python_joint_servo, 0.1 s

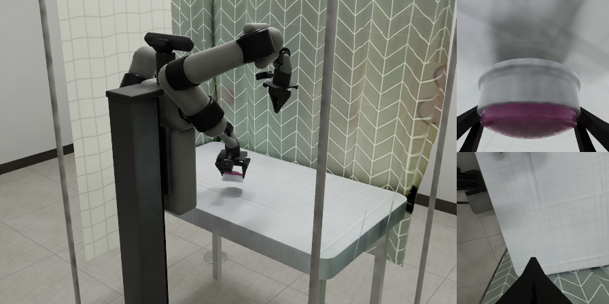R joints -125 71 -98 -119 42 46 -71, 299 -191 374, -1 14 -99, 97 -24 -4, 0. L joints -55 39 -85 -115 -46 13 -71, 351 37 63, 14 8 -99, -44 90 1, 79. Camera -1063 -1126 824, 72 60 -34, 64 -77 0
right.servo_j([-2.178, 1.232, -1.717, -2.076, 0.735, 0.809, -1.243])
right.gripper.move(0.000)
left.servo_j([-0.961, 0.683, -1.487, -1.999, -0.811, 0.227, -1.247])
left.gripper.move(0.079)

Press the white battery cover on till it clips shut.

left.servo_j([-0.957, 0.647, -1.580, -2.007, -1.022, 0.296, -1.249])
left.gripper.move(0.067)
